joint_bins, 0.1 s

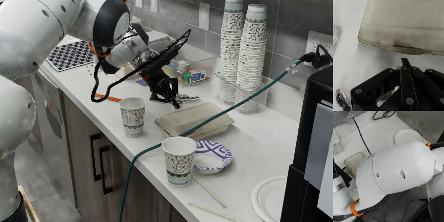R joints 29 62 18 -67 -62 112 -24, 656 380 61, 41 -48 -78, -91 -17 -37, 0. Camera -17 -593 620, 49 75 -44, 84 -54 0

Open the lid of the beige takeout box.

127 129 127 127 127 130 129 0
